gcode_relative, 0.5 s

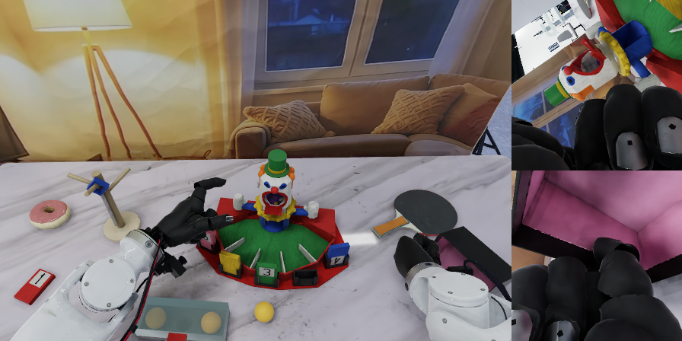R 474 -375 64, 39 -80 -45, -90 -44 0, 0, tips -45 -123 186, -36 -130 188, -50 -116 104, -25 -109 113, -14 -106 107. L 497 60 171, 14 -99 -7, 97 15 -20, 95, tips -61 82 210, -48 201 215, -23 116 122, -2 109 119, 11 106 111. Camera 82 -8 695, 72 1 -69, 0 -100 -1

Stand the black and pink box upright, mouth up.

T1 G91 G1 X-0.5 Y4.4 Z12.9 A21.3 B10.0 C-5.7 S0.0
